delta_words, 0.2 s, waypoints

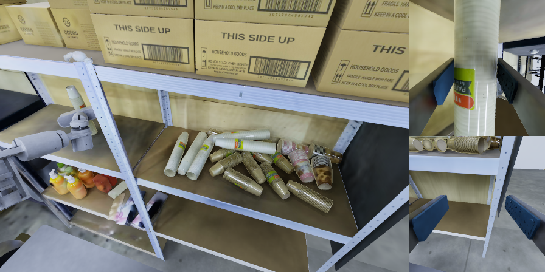R 408 713 126, 13 27 95, 99 0 -14, 77. L -613 510 831, -50 32 81, -85 2 -53, 46. Base. Head 17 39. Camera 684, 0 63 78, 100 0 0

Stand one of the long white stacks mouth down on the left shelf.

R right 0 tipaway 0 close 1 L right 2 down 4 away 2 close 6 B500500500 E499500
